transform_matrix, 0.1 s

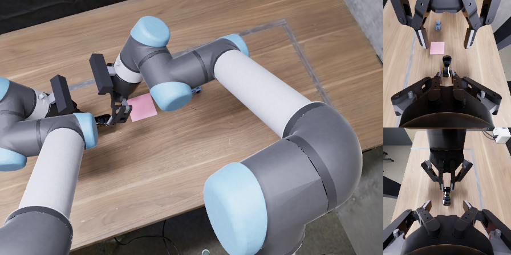R 580 81 155, 0 50 -86, 100 0 0, 85. L 580 149 118, 0 -50 -87, -100 0 0, 23. Camera 36 49 1135, 39 -14 -91, -34 -94 0
right matrix: 0.004 1.000 -0.001 0.580 0.865 -0.003 0.502 0.081 0.502 -0.003 -0.865 0.155; gripper: 0.085
left matrix: -0.002 -1.000 -0.001 0.580 -0.867 0.002 -0.498 0.149 0.498 0.000 -0.867 0.118; gripper: 0.023

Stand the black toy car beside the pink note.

right matrix: 0.003 1.000 -0.001 0.580 0.865 -0.002 0.501 0.083 0.501 -0.003 -0.865 0.146; gripper: 0.045
left matrix: -0.003 -1.000 -0.001 0.580 -0.868 0.003 -0.497 0.149 0.497 -0.001 -0.868 0.118; gripper: 0.000
